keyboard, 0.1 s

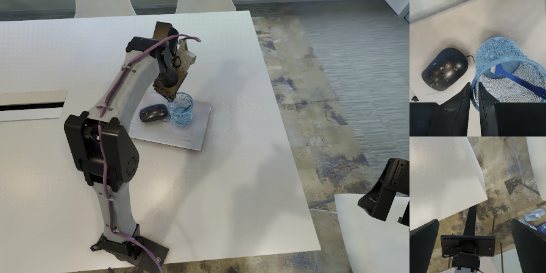R 343 397 53, 16 88 45, 93 1 -36, 87. L -114 557 440, 12 92 37, 86 9 -51, 9. Camera 702, 0 89 46, 100 0 0

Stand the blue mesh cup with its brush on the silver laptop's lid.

L> f3 x9
